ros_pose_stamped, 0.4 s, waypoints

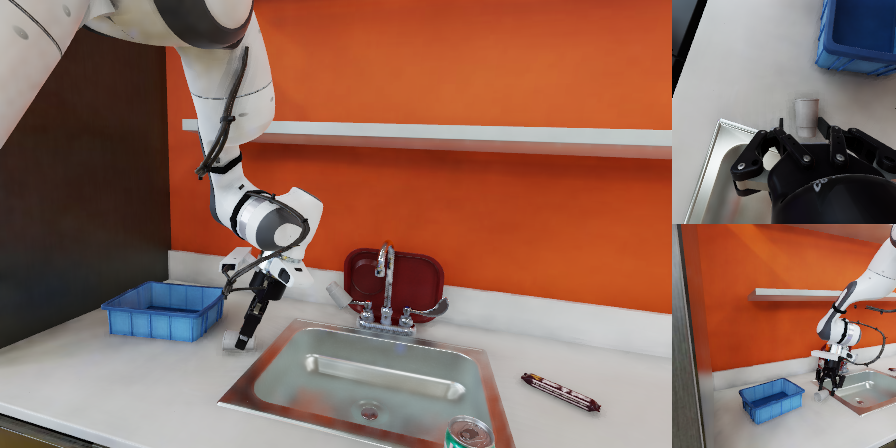R 539 19 36, -13 36 -92, 95 32 -1, 63. Camera -88 -352 414, 95 26 -16, 28 -96 5
pose: {position: {x: 0.5386, y: 0.0191, z: 0.0356}, orientation: {x: -0.571, y: -0.797, z: -0.112, w: 0.163}}
gripper: {position: 0.0634}

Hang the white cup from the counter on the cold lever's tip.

pose: {position: {x: 0.5520, y: 0.0281, z: 0.0249}, orientation: {x: -0.529, y: -0.755, z: -0.221, w: 0.319}}
gripper: {position: 0.0639}
